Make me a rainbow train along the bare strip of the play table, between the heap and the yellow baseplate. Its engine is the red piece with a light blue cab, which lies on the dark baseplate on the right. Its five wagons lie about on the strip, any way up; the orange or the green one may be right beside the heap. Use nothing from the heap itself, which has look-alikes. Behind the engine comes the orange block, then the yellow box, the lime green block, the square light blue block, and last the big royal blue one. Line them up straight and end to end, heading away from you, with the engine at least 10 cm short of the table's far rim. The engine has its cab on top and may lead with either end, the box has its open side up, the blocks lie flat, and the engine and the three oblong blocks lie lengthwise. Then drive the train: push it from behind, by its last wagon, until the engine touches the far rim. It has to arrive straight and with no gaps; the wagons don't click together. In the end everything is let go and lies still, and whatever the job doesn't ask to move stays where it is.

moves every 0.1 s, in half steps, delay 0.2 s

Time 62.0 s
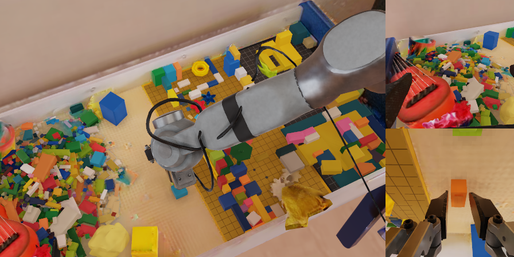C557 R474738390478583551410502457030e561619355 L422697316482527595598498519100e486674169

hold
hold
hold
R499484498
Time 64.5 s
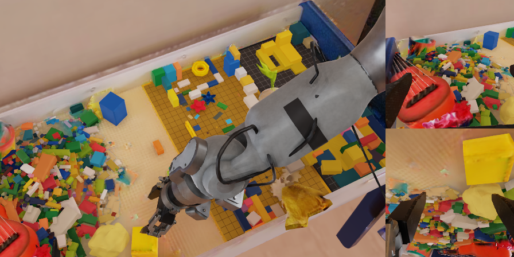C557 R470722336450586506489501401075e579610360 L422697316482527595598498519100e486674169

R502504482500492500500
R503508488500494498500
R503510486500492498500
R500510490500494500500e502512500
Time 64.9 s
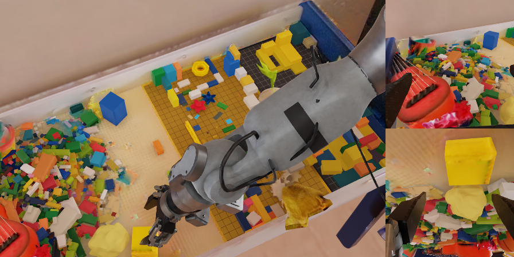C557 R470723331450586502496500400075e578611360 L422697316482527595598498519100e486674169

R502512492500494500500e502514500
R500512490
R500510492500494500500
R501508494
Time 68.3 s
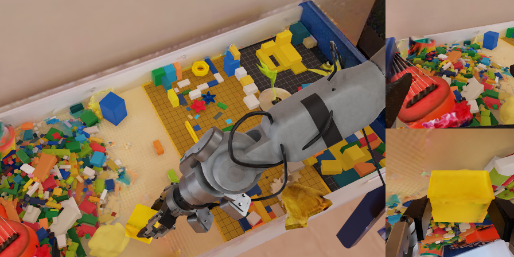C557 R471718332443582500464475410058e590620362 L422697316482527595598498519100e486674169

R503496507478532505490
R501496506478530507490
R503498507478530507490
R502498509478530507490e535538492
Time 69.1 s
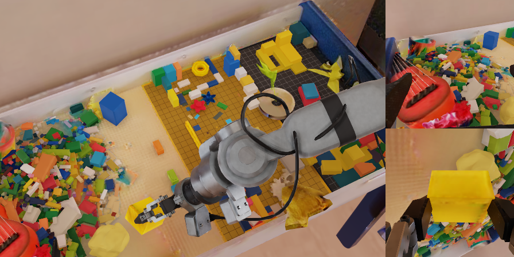C557 R472718336436577501434447447058e602632360 L422697316482527595598498519100e486674169

R503498505476528507490
R503498507475528509490
R502500509475528509490
R502500509475528509490
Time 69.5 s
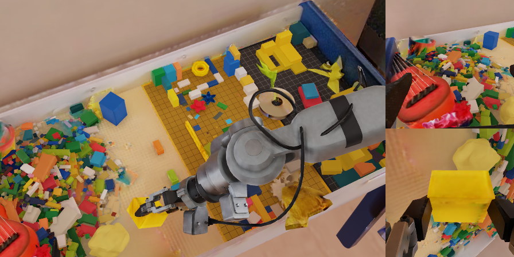C557 R473718338433574502428436473058e607638358 L422697316482527595598498519100e486674169

R502500509473528508490
R504502511474528506490
R501502513476528507490
R501500513473528508490e528538478
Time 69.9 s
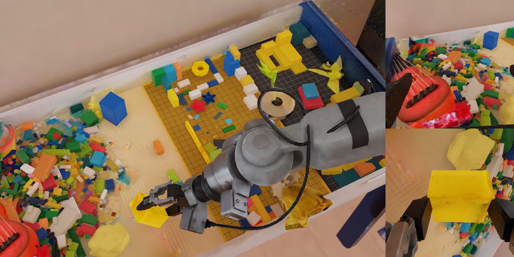C557 R473719339430571502429430500058e613644355 L422697316482527595598498519100e486674169

R504502511473528508490e528538476
R503502515473528508490
R503504513473526508490
R505504515473526508490
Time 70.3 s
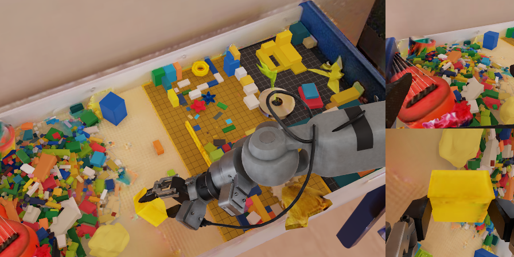C557 R473719341426568503436429528058e617650351 L422697316482527595598498519100e486674169

R505504514471526508490
R503504513471526508490
R503504515471526508490
R505506515471526508490
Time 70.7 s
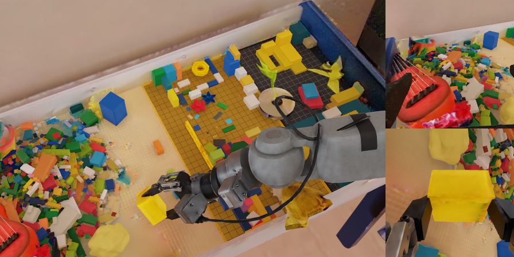C557 R474720343423564503447434553058e621656346 L422697316482527595598498519100e486674169

R505506515471526508490
R505508515471524508490
R505506515471524508490
R506508516471524508490
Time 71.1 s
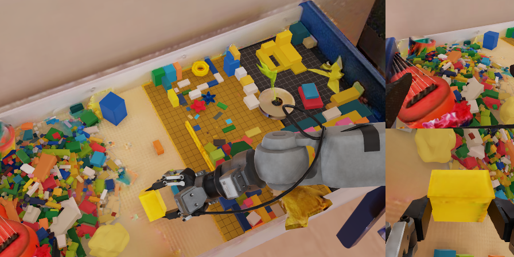C557 R474721345420560504464447577058e625661341 L422697316482527595598498519100e486674169

R505508514471524508490
R505510515470524507490e512534466
R505508515470524507490e512534466
R503510513469522509490
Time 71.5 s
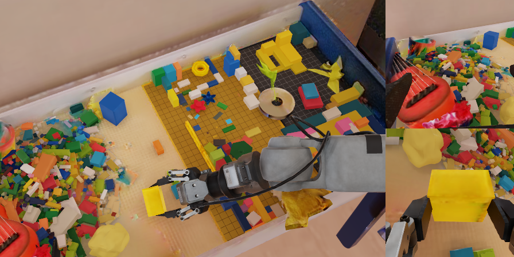C557 R475723347418556505481464592058e627667336 L422697316482527595598498519100e486674169

R503512513469522509490
R505516515469522509490
R503514513471520508490
R502510511483512504490
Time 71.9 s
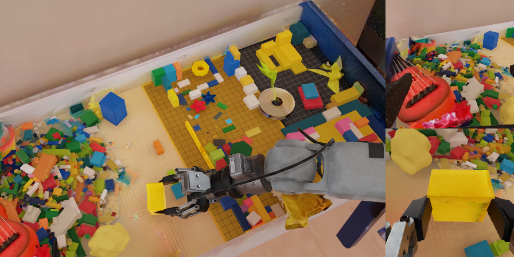C557 R475725349415552505495483598058e629672331 L422697316482527595598498519100e486674169

R501508506491508504490
R501508506491508504490
R501514504489506502490
R500512508491506502490
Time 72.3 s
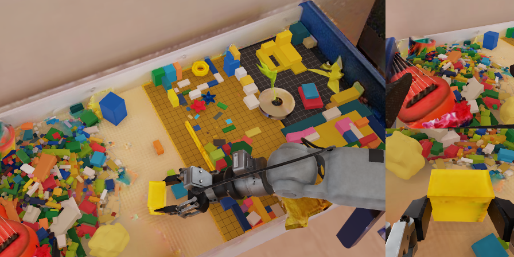C557 R476728350414551506503494600058e629674327 L422697316482527595598498519100e486674169

R500512508491506504490
R501508504493504503490
R501502504
R500496502
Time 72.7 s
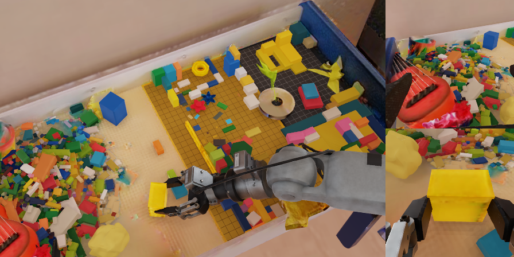C557 R476731351413550506507500600058e629676326 L422697316482527595598498519100e486674169

R500496502
R500496502
R500496502
R500496502
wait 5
R500512498 L511492507497510503500
R503524497500498498490 L523486514495520505500
R503524495 L530488521492530508476
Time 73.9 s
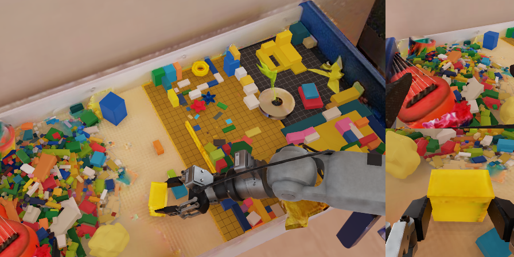C557 R476730351413549506507500600058e629676325 L423697316485527595599498516100e483673169

R501514496 L535498525489534510476
R499506498500500500515 L537506527489536510482
R500506498500500500515 L539510526489536510495
R500506498500500498513 L537512527489536512500
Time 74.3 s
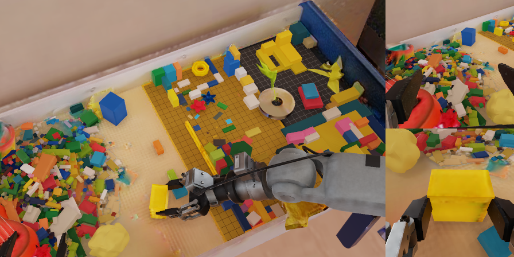C557 R476733351414550505506500600058e628676325 L431696321506533594600505492077e470669170

R500506498 L539514528489536512500
R499482498 L539514528489536510500
R499460498 L537516525489536510500
R503436505 L535516525491534510500
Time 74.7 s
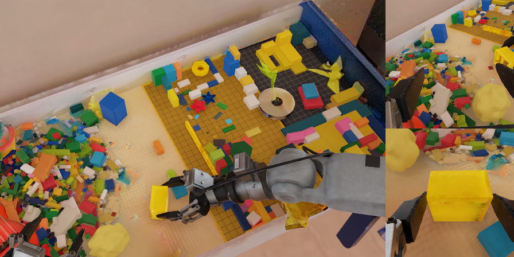C557 R477733350414551505506500600071e629676326 L440698326527541587593510466077e454664177

R508428510500504500500 L535516527491534510500
R506446510 L523510518494522507500
R517454514498508500491 L515506516495518505500
R536460529497514497491 L523512514492522506500
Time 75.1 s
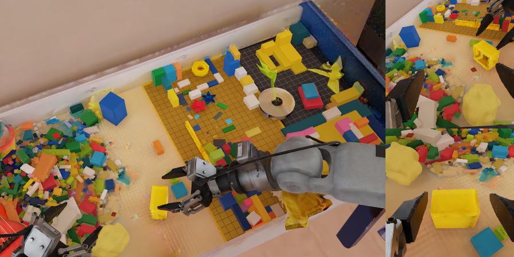C557 R478721352414551506508500600071e632673327 L446701331542548577583513446077e441661187

R543450537497516497494 L522510520494524509500
R545458535495516495500 L524510520494524507500
R548462540497518495500 L522510520494522507500
R550466541497520495500 L522510520494522507500
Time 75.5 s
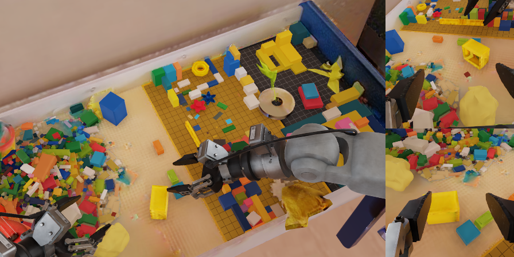C557 R486713359417555514519504598064e638669326 L452704334552554566572514432077e436661196

R531478524497512497500e524466512 L515504514497514503500
R531480524497512497500e524460518 L515504516497514503500
R547482538496518493500 L522512513492520506500
R552476541496520493500 L526510521494524507500
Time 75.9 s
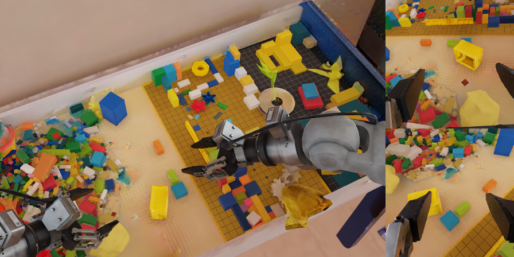C557 R496707367422559523533507594064e644664326 L456706337559559555561513422077e432663207

R532480528499512496500 L515504516497514503500
R535486527499512496500e522460513 L513506513497514503500
R547486536495518495500e527450517 L520512513492520506500e479486553
R555482546496520493500 L526510521494524507500e477480564
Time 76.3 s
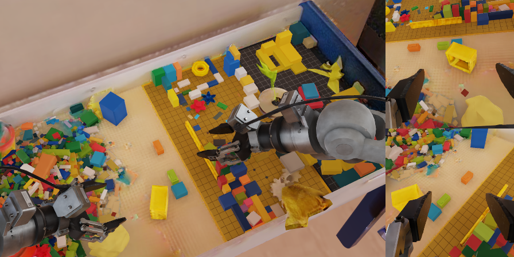C557 R503704372427562529542508590064e648659327 L460708339563563547551512415077e431663216

R533488526497512495500 L514506511497516503500
R534486531499512496500 L512508511495512503500
R547486538495518495500e520456511 L516512512495516505500
R556484548496522493500e522446511 L523510518495520505500e485478556
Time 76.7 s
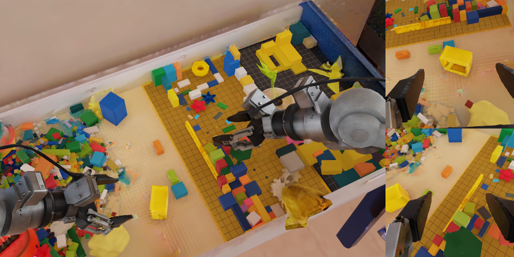C557 R512702379433566535552509585064e652652328 L464710341566566536539510409077e428661225

R536490531499512494500 L512506511497512503500e480468534
R534492529497512495500 L504508507497510505500
R549494536493518494500 L509512506495514505500
R558484551496522493500e515460506 L518512512495516505500
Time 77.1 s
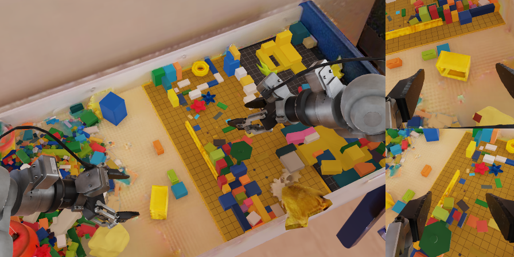C557 R521700386440570540563510577064e655645330 L467711343567569527529509405077e426659234

R537490535499516496500e510462511 L510508511497510503500e486470532
R539494536499514496500 L508506510497508503500e483462529
R551498537494518492500 L505512505494512507500
R561492554496524493500 L514510510495516503500
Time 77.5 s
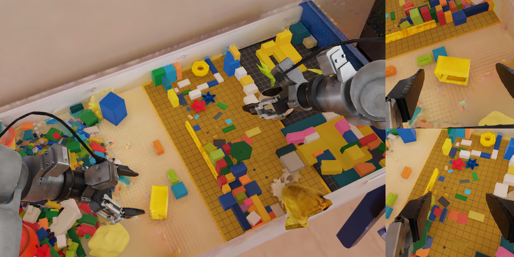C557 R530697393448573544572510569064e657640330 L470713345568571519520507402077e426657242

R536490537499514496500 L510508509498510501500
R539494536497514495500e504474507 L504508507497506503500e490468524
R551496543495520495500e504470509 L507510506497510503500e487460530
R563496554496524491500 L504512507497512505500
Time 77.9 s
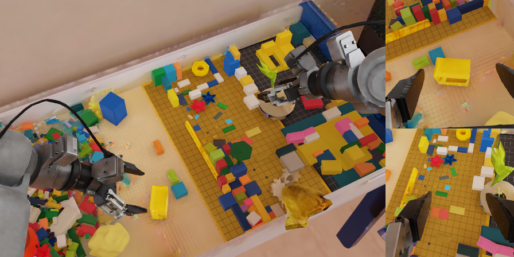C557 R539696401456576547580509559064e658637330 L474714347568572512512505401077e426654248

R539498534497514495500 L503508505497506503500
R537498534497514495500 L505506505497506503500
R551502543496520493500 L505510505497508503500e497470530
R559498553496522493500e496482509 L510510509498510501500e496464536
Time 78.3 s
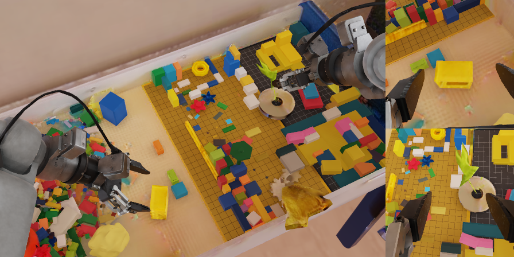C557 R550695409468580550588506546064e658633332 L475716348567574506505503400077e425649255

R537498534497514497500e498480508 L500510502497506503500
R543504537497516495500 L500508502499504504500
R552512541494520492500 L501506502500504502500
R560514549494522492500 L505506503498506501500e499474522
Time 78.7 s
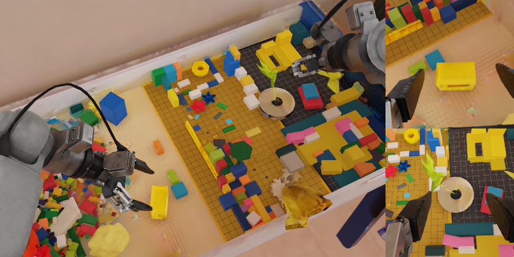C557 R559696417477583551594504535064e657631333 L476718349566575502500502400077e425645260

R539508534497514495500 L501506502e495468519
R538518532497514495500 L497508503499504504500
R543530535495518495500e489492514 L500510502
R548534538495518495500e489488514 L503508503500504502500
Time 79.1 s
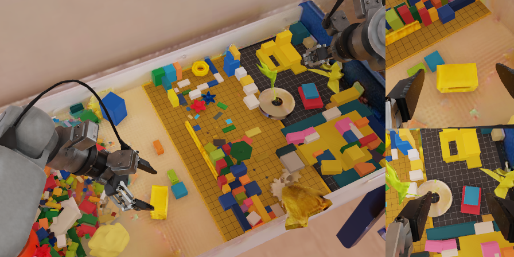C557 R568698424486585551597502524064e656631335 L477719350565576499497501400077e425642263

R533550526497512495500 L503510503498506501500e504476526
R518568512499506498500 L505512505498506501500e505472532
R510560500 L497512503499504506500
R510556500 L498504501
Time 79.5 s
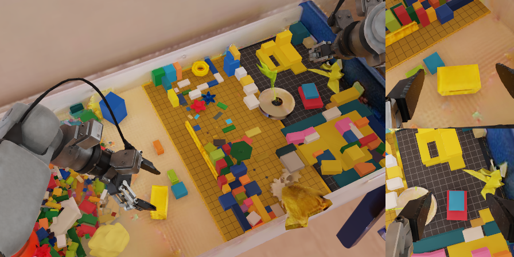C557 R573706429491586550599501517064e654632336 L479721350565576496494500400077e426640266

R503556503
R505562495 Le498478510
R505550497 Le497474512
R504534499e492496508 L494502499
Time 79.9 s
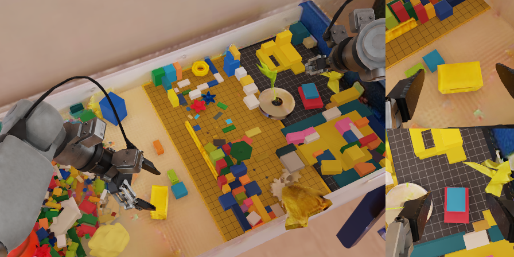C557 R573717429491586550599500517064e653634337 L479721351564576496494500400077e426638268

R504528499e494494509
R506524501
R506522501 Le500480510
R502522499 Le499474512
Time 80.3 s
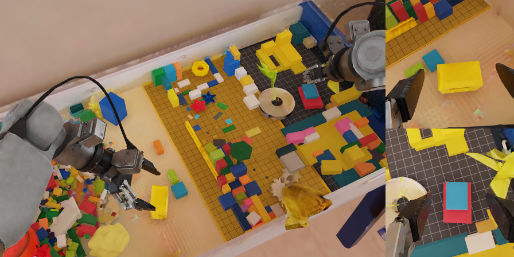C557 R574722429491586550599500517064e652634337 L478721350564577496493500400077e425635269

R502520500 L496502499
R502520500
R504520499
R504518499
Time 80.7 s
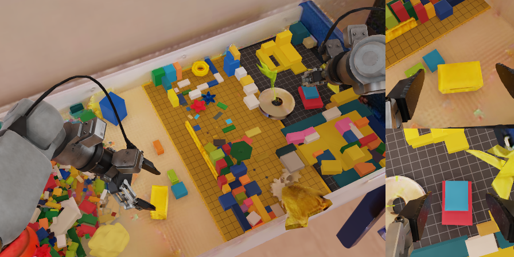C557 R573725429491586550599500517064e651635338 L479721350564577496493500400077e425632270

R504512499e496492507 Le500484508
R502506500e497492505 Le500484508
R504502501 L497502497
R506502501
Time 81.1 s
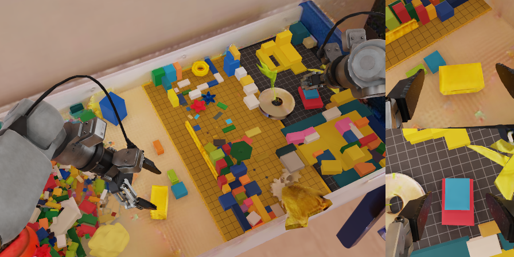C557 R573727429491586550599500517064e651635338 L479721351564577496493500400077e425631270

R506502501
R506502501
R504502501
R504502501
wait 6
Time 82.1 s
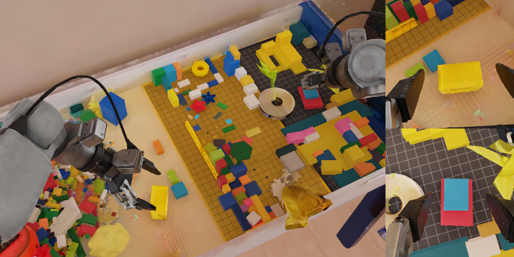C557 R574727429492586550599500517064e651635338 L479721350564577496493500400077e425631270

L500516500500498500490
L500530500500496498490
L499548496498496500493
L501556494
L503546497
L501538496
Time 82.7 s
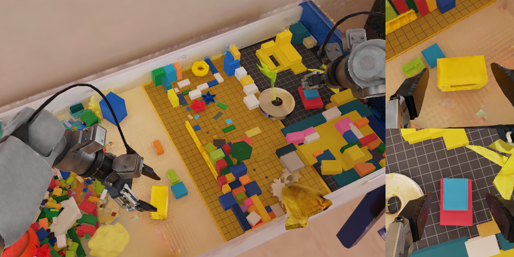C557 R574727429492586550599500517064e651635338 L479729351564577497495501400068e426633271

L498524500
L500514498
L500508498500500500460e503492507
L502506499500500500460e501490506
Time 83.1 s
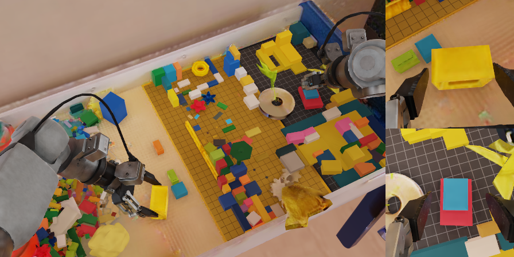C557 R574727429492586550599500517064e651635338 L478733351564577497496500400068e427635272

L499502498498500501460
L500502498498500501460
L500502498500500500460
L500486500501502502490
